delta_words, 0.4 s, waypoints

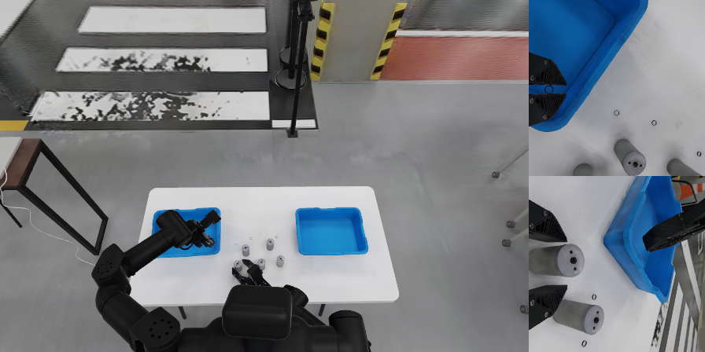R -93 1420 478, -58 47 67, 76 0 65, 50. L -220 1364 570, 27 94 21, 62 0 -79, 11. Camera 1458, 1 83 56, 100 -1 0

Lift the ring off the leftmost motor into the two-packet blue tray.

R left 2 up 2 near 2 tipaway 0 open 1 L left 35 down 29 away 25 cw 1 close 7
